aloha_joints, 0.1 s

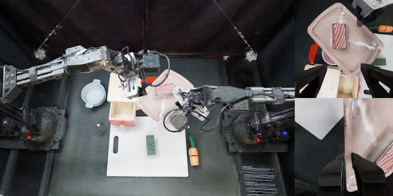R joints -3 -16 24 -11 66 -50, 59 -140 212, 20 24 -95, 61 73 31, 11. L joints 13 4 -12 -4 69 7, 98 -2 303, 5 -46 -88, -99 -12 1, 61. Camera -208 -20 933, 38 1 -92, 1 -100 0
[0.233, 0.068, -0.204, -0.077, 1.207, 0.116, 0.99, -0.058, -0.274, 0.427, -0.193, 1.152, -0.877, 0.18]

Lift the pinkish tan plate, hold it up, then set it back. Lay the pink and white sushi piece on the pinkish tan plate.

[0.242, -0.038, -0.151, -0.077, 1.263, 0.110, 1.00, -0.058, -0.274, 0.427, -0.193, 1.152, -0.877, 0.00]
